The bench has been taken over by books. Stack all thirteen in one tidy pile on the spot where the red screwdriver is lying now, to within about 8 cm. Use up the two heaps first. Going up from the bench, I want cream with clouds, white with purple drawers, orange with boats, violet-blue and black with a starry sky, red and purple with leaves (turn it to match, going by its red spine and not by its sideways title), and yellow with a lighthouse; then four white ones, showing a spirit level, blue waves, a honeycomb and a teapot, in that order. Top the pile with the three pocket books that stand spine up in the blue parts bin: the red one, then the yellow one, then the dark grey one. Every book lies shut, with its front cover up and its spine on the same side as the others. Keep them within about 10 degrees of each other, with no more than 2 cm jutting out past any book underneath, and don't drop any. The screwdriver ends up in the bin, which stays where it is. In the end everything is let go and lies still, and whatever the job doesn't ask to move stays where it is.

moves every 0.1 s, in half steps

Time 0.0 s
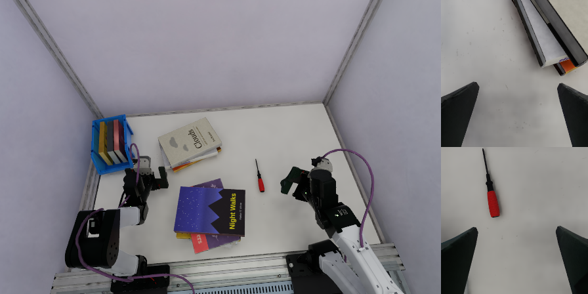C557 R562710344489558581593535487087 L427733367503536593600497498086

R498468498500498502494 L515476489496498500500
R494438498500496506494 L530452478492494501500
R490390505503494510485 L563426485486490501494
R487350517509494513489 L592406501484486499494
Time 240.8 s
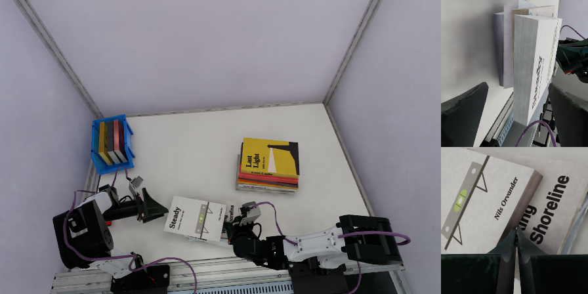C557 R498725314449536578582548532000 L444726322587537533541409493066

R470478500499498510500
R476478498499500510500
R478478498497500508500
R486474499499500508500
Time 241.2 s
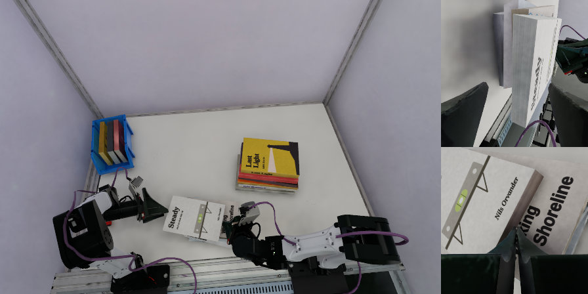C557 R498724314448536578582548532000 L444726322587537533541409493066

R494472500500500506500
R502476498
R510476499500502502500
R514480499
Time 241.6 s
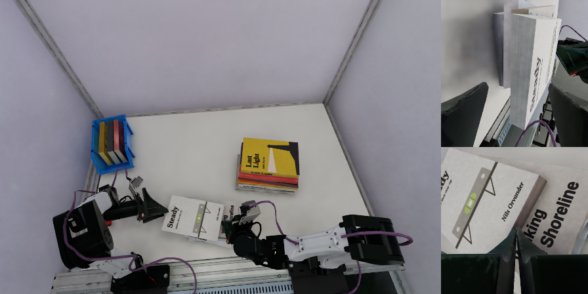C557 R497721314447534578580551532000 L444726322587537533541409493066

R520488499500502494500
R522494500501502492500
R518498499501502492500
R514502499499502492500
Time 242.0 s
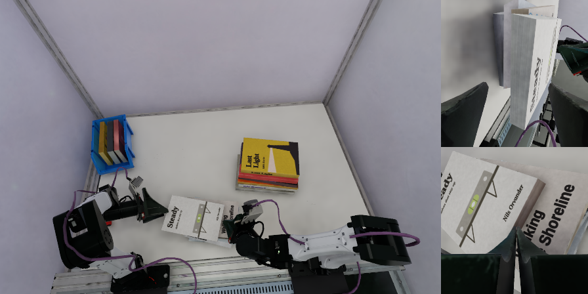C557 R499719314447534578580551532000 L444726322587537533541409493066

R512504499499502492500
R510504499500502494500
R506500498
R506498498
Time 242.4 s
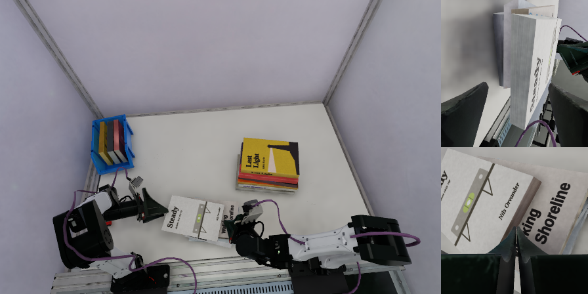C557 R499720314448535578581549532000 L444726322587537533541409493066

R506498500
R504496500
hold
hold
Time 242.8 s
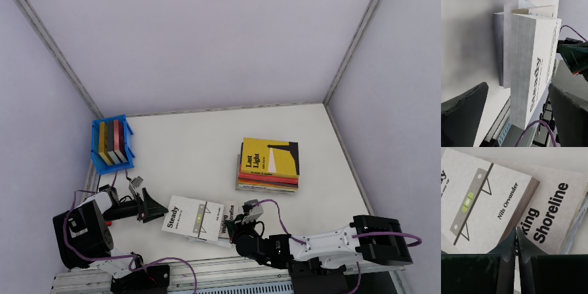C557 R500720314448536578582548532000 L444726322587537533541409493066

hold
hold
hold
hold
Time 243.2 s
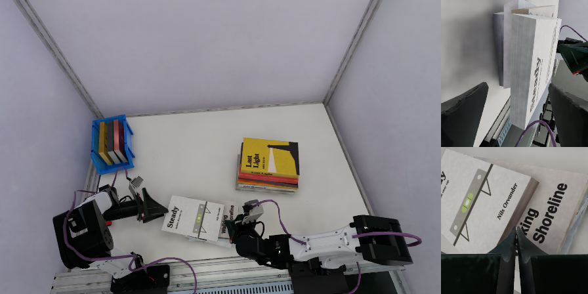C557 R500719314449536578582548531000 L444726322587537533541409493066

R527494492 L504500502
R555488482 L508500503
R555490484 L508500503
R577516488 L518500499
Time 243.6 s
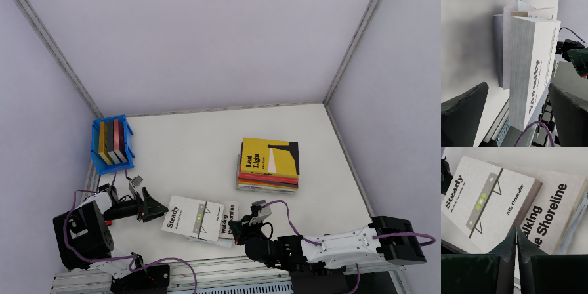C557 R504712312446531578577554532000 L444726323587537534541409493066

R591546493499504486500 L531502494504500500500
R605564490499502480500 L539504491
R579550494499502484500 L547504487
R550542500499502484500 L551504492
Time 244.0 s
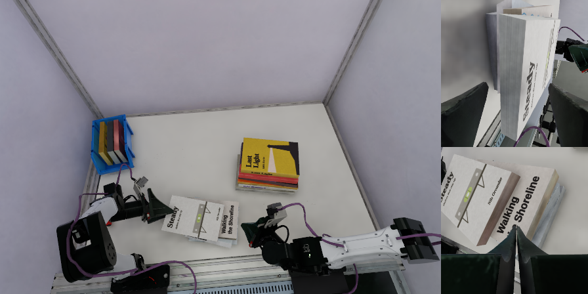C557 R515713310445531578577556532000 L450725321587538533542410492066

R528542504499502482500 L538504497
R520544501499500480500 L520504503
R516538501501500486500 L501496510499496490473
R514534501501500488500 L498488504497498482473
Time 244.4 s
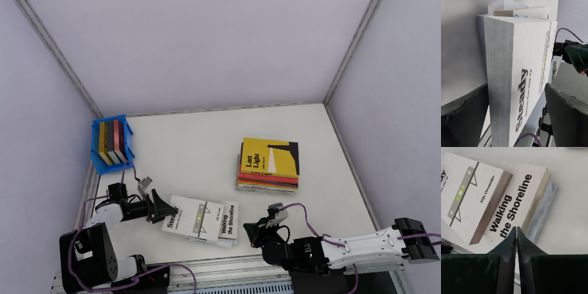C557 R516716310447533578579552531000 L453725321587537534542409493049

R512530501501500490500 L496480500496500474460
R506516500500500494500 L496466500496500466476
R502506500 L498452502499502462467
L496452502497502464470
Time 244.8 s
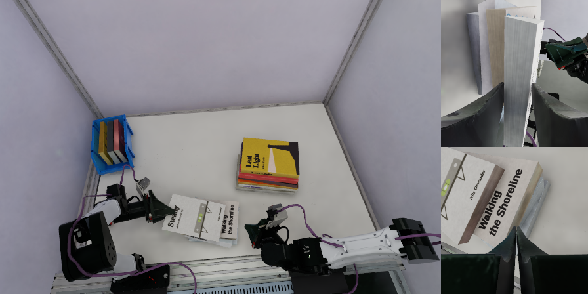C557 R518719310448535578581549531000 L452722321591527532530405496027

L498464500498502472473
L500474498499500480475
L502466496501498486476
L502454496503498490477
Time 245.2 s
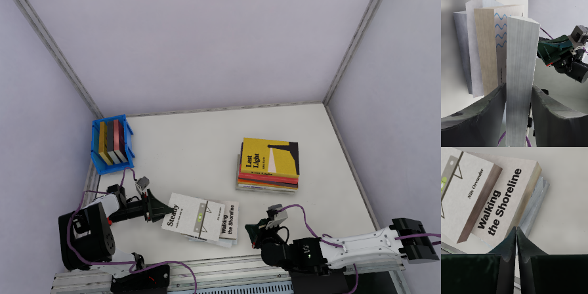C557 R518719310449535578581549531000 L452720321593522531523403498024

L502444498503498492477
L500442500503498492490
L500446502501498492490
L502458500497498490490
